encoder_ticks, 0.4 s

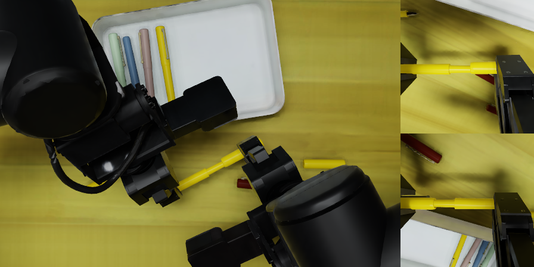R joints -88 -27 126 -136 -53 68 -26, 285 -59 77, 41 23 -88, 78 42 47, 17. L joints -80 32 -107 -103 106 66 4, 232 56 79, -42 -23 -88, -78 -41 47, 12. Camera 300 2 698, 2 2 -100, 0 -100 -2
1044,1740,3487,497,1439,2817,1750,17,1140,2413,836,882,3249,2799,2094,12

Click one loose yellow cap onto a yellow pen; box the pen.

1050,1742,3479,494,1430,2828,1742,0,1140,2415,836,880,3250,2798,2092,0
